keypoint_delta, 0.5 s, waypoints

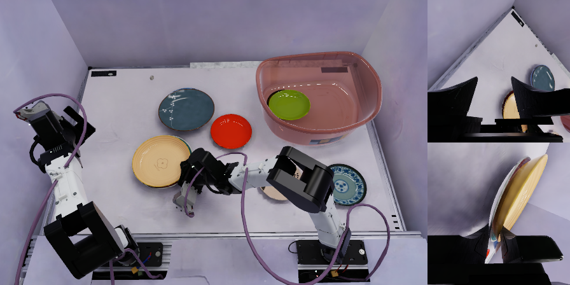R -128 928 451, -72 63 29, -59 -78 21, 20. L -449 778 497, -34 55 76, 75 -32 57, 82. Camera 961, -3 86 51, 100 3 0

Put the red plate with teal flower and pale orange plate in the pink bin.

R587368446498442578533469574 L500500500503499502496502497
